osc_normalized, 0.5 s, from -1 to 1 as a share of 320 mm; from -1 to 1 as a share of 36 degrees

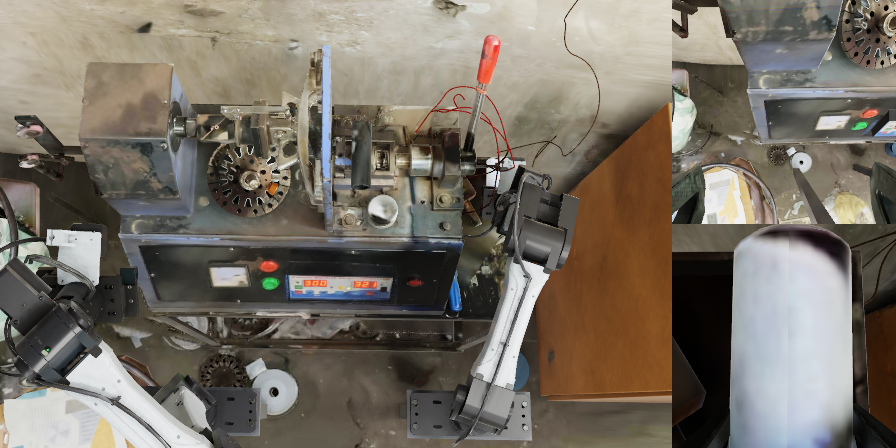R 468 -357 -274, 49 -2 -87, -2 -100 0, 55. L 188 329 274, 56 -2 -83, 0 -100 2, 83. Camera 6 -4 1342, 24 0 -97, 2 -100 0

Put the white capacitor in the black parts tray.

[-0.021, 0.009, -0.014, 0.017, 0.045, 0.004, -0.37, 0.000, 0.000, 0.000, 0.000, 0.000, 0.000, -0.72]
